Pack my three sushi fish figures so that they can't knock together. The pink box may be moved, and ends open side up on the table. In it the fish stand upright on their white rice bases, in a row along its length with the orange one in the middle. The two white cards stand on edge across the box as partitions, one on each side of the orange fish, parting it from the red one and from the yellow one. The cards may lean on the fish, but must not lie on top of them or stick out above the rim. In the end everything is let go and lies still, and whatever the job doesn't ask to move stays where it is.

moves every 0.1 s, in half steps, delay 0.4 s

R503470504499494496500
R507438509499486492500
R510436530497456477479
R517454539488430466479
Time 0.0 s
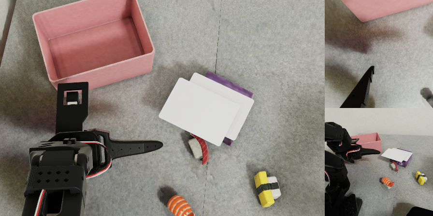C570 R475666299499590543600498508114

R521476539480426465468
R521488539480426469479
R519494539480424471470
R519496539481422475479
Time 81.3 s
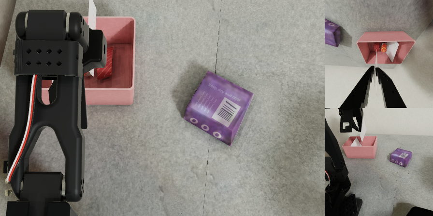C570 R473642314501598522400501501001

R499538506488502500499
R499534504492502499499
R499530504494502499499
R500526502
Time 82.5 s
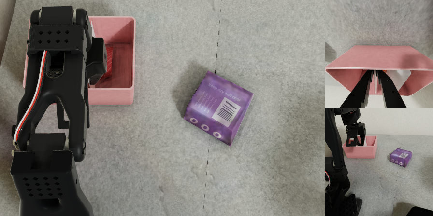C570 R472659317501600502400501498001

R500502500500502500508
R500502500500500500505
hold
hold
hold
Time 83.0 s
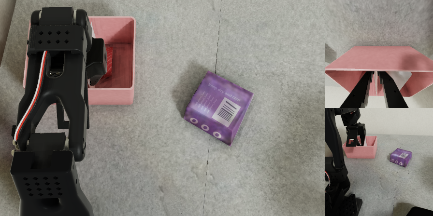C570 R472660316501600502400501499009

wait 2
R510496501500506500500
R520494501500510500500
R524494499500512500500
R526494499500512500500
R524490499500512500500
R524486501502512500500
R518472500504508501500
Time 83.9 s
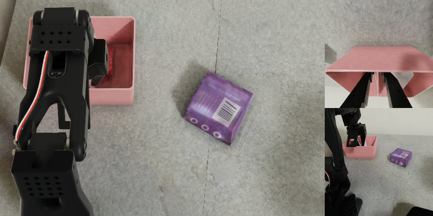C570 R473660317501600502400501501009

R510458499506504499500
R506434503522502499508
R505414505537502497508
R506416503539502497513
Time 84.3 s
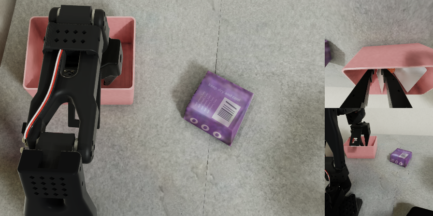C570 R476658316501600501400501507009

R506426501537504497509
R506458499520502499505
R506484499506502499500
R504496499
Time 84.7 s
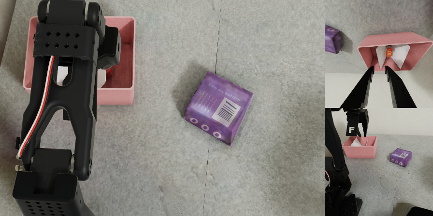C570 R477645317502598518400501508016

R504498499
R506498497
R506498497
R504498499
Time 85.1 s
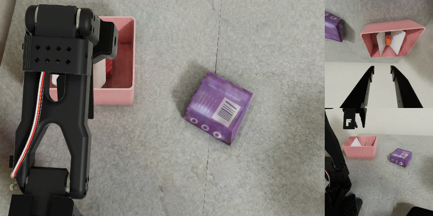C570 R477638318503595531400501508022

hold
hold
hold
hold
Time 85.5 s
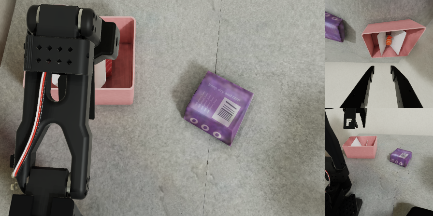C570 R477638317503595530400501509022

hold
hold
hold
hold
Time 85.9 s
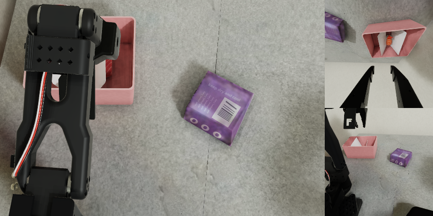C570 R477638317503595530400501509022

hold
hold
hold
hold
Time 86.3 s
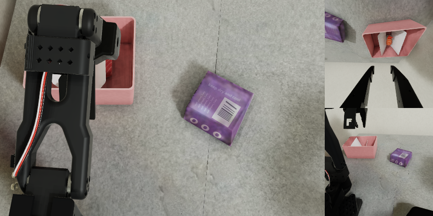C570 R477638317503595530400501509022

done
